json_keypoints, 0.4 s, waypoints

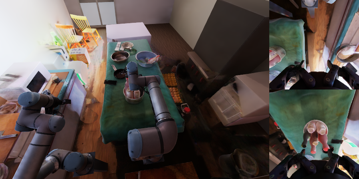R 587 -209 376, 49 -11 -87, 21 98 0, 88. L 371 368 399, 46 0 -89, -3 100 -1, 87. Camera -129 -112 1110, 62 -9 -78, -14 -99 0
{"right": {"points": [528.2, -196.2, 480.0, 575.4, -261.4, 376.0, 598.1, -156.2, 376.0]}, "left": {"points": [316.2, 368.3, 505.6, 370.0, 422.1, 398.3, 372.7, 314.6, 399.7]}}

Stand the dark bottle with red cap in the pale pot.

{"right": {"points": [528.4, -195.8, 480.3, 575.5, -261.1, 376.3, 598.4, -156.0, 376.4]}, "left": {"points": [316.2, 368.4, 505.6, 370.0, 422.2, 398.3, 372.7, 314.6, 399.7]}}
